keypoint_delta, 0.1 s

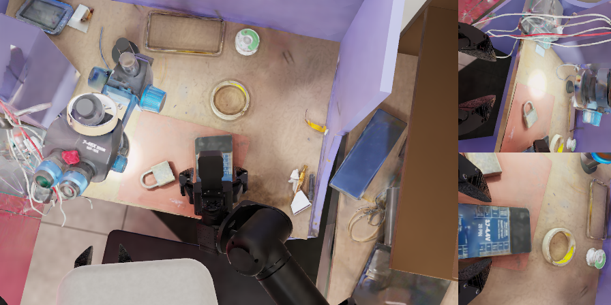R -35 1234 174, -2 82 57, 100 -1 4, 90. L -262 1188 -7, -5 57 82, 100 0 6, 57. Camera 1254, 0 99 17, 100 0 0

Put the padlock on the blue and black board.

R501497503493499500502501500 L500500500504500501495500500
